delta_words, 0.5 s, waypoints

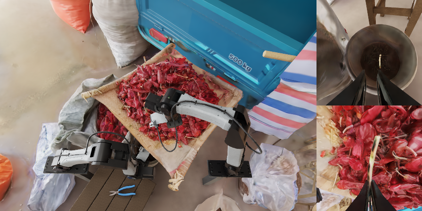R 95 795 382, 19 95 24, -24 -19 95, 5. L -65 1104 302, 15 65 74, 92 18 -35, 20. Camera 1428, 2 87 50, 100 -3 0

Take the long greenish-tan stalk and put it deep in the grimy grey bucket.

R left 23 down 4 near 7 tipnear 8 cw 16 tipleft 13 close 5 L left 38 up 45 near 48 tipnear 1 ccw 1 tipright 8 open 1
